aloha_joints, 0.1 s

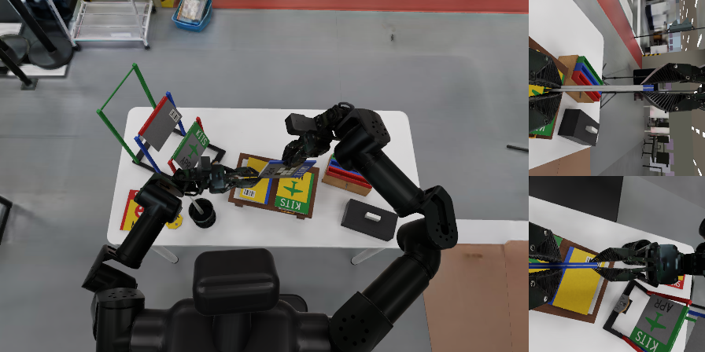R joints -81 -49 66 -98 -23 38 82, 484 -122 329, -9 51 -85, 98 18 0, 7. L joints -23 28 -28 -101 23 21 -52, 467 -40 231, 18 -96 -23, -98 -18 0, 4. Camera 35 -48 1315, 37 -1 -93, 2 -100 2
[-0.404, 0.495, -0.489, -1.768, 0.395, 0.360, -0.905, 0.04, -1.415, -0.851, 1.153, -1.713, -0.397, 0.656, 1.426, 0.08]

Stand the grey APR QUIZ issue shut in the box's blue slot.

[-0.406, 0.494, -0.489, -1.768, 0.400, 0.368, -0.906, 0.32, -1.415, -0.853, 1.153, -1.715, -0.399, 0.656, 1.425, 0.00]
